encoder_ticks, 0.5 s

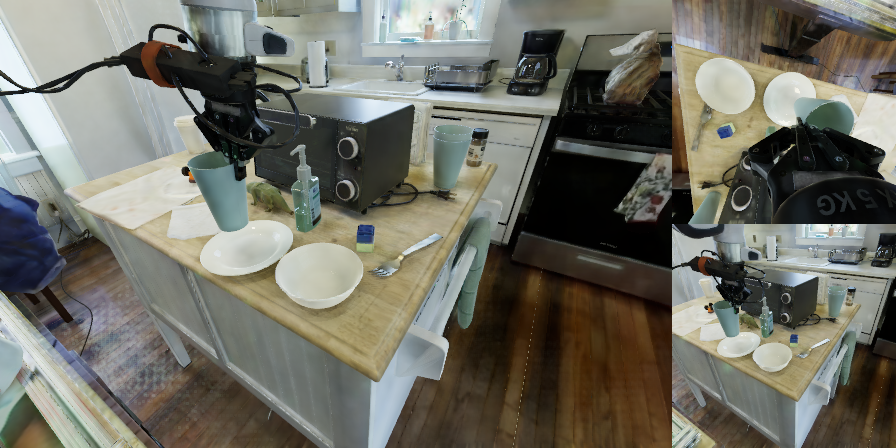R joints -4 -11 -16 -148 4 133 -32, 393 -124 167, -3 13 -99, -17 98 13, 4. Camera 98 -504 350, 70 46 -54, 53 -85 -4
1998,1919,1863,361,2092,3566,1683,4

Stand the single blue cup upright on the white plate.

1998,1987,1830,377,2116,3614,1626,0
